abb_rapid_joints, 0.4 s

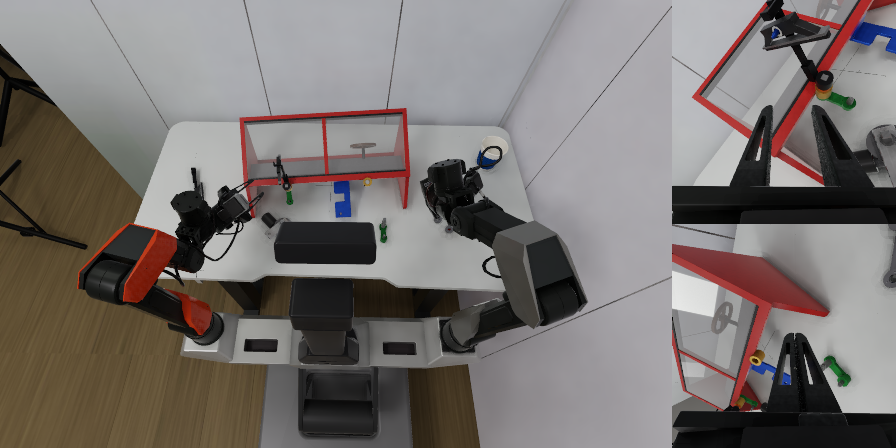R joints 20 86 -46 6 -8 79, 316 -234 152, 73 11 -68, -58 -44 -69, 0. L joints -13 88 -10 -70 -24 39, 301 199 167, 79 -60 -11, -53 -60 -60, 33. Camera -194 -37 892, 48 3 -87, 4 -100 -2
T_ROB_R: MoveAbsJ [20.0,86.3,-45.7,5.6,-8.4,79.3], vmax, fine, tool0;
T_ROB_R: g_MoveTo 0.0;
T_ROB_L: MoveAbsJ [-13.0,87.7,-9.5,-69.8,-24.4,39.3], vmax, fine, tool0;
T_ROB_L: g_MoveTo 32.5;

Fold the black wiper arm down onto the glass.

T_ROB_R: MoveAbsJ [14.5,80.6,-41.7,12.1,-6.8,73.7], vmax, fine, tool0;
T_ROB_L: MoveAbsJ [-16.8,89.0,-11.4,-68.2,-18.9,30.8], vmax, fine, tool0;
T_ROB_L: g_MoveTo 32.0;
